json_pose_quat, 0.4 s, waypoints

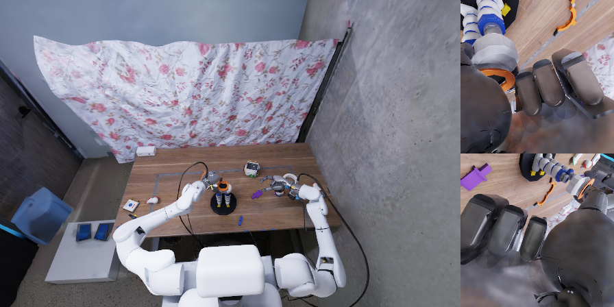R 483 -224 258, -11 87 -48, -90 12 42, 71, tips -54 -115 238, -55 -199 244, -20 -140 138, -1 -142 133, 16 -149 128. L 525 40 193, -1 -2 -100, 100 -5 -1, 53, tips -91 132 214, -92 201 219, -43 152 124, -25 150 119, -8 162 111. Camera -118 13 1284, 65 -4 -76, -6 -100 1
{"right": {"position": [0.483, -0.224, 0.258], "rotation": [0.229, -0.485, 0.711, 0.454], "gripper": 0.071, "thumb": [-0.054, -0.115, 0.238], "index": [-0.055, -0.199, 0.244], "middle": [-0.020, -0.140, 0.138], "ring": [-0.001, -0.142, 0.133], "little": [0.016, -0.149, 0.128]}, "left": {"position": [0.525, 0.040, 0.193], "rotation": [0.006, 0.724, 0.689, -0.011], "gripper": 0.053, "thumb": [-0.091, 0.132, 0.214], "index": [-0.092, 0.201, 0.219], "middle": [-0.043, 0.152, 0.124], "ring": [-0.025, 0.150, 0.119], "little": [-0.008, 0.162, 0.111]}}

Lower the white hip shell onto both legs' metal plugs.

{"right": {"gripper": 0.073, "thumb": [-0.054, -0.116, 0.238], "index": [-0.055, -0.198, 0.244]}, "left": {"position": [0.524, 0.041, 0.186], "rotation": [0.003, 0.723, 0.690, -0.011], "gripper": 0.011, "thumb": [-0.091, 0.131, 0.214]}}
